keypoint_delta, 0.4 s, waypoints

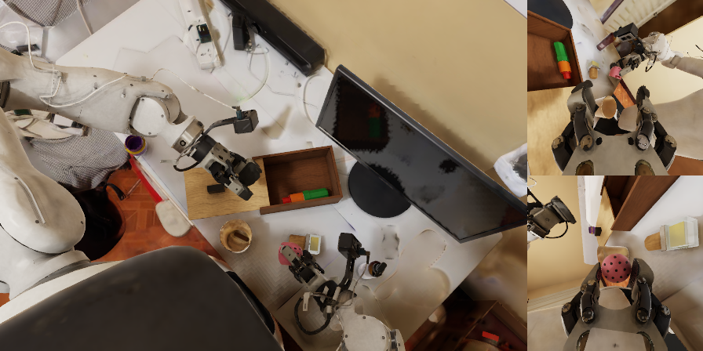R 62 924 81, -55 47 70, 47 86 -21, 52. L -27 837 213, 77 31 -55, -13 -78 -62, 71. Camera 1041, 0 96 27, 100 0 0

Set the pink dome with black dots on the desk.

R504506470529582469512495499 L500500500500496497501503503
